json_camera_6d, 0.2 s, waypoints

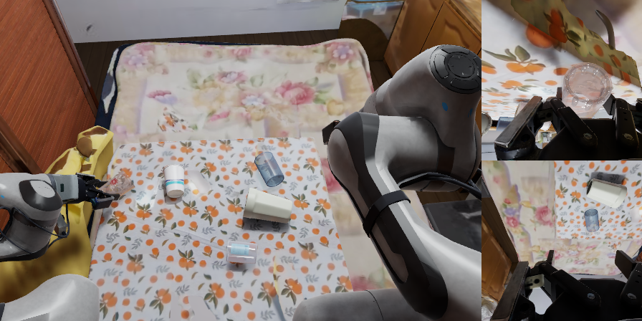R 232 -41 749, -6 20 98, -100 5 -7, 88. L -402 94 1111, 52 7 85, -67 -58 46, 60. Camera 958, 0 -62 -78
{"right": {"position": [0.232, -0.041, 0.749], "rotation": [0.059, 0.979, -0.193, -0.996, 0.046, -0.072], "gripper": 0.088}, "left": {"position": [-0.402, 0.094, 1.111], "rotation": [-0.532, 0.809, 0.252, -0.671, -0.583, 0.458], "gripper": 0.060}}

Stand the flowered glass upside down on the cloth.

{"right": {"position": [0.232, -0.041, 0.749], "rotation": [0.059, 0.979, -0.193, -0.996, 0.046, -0.072], "gripper": 0.088}, "left": {"position": [-0.400, 0.093, 1.114], "rotation": [-0.520, 0.812, 0.265, -0.672, -0.580, 0.460], "gripper": 0.019}}
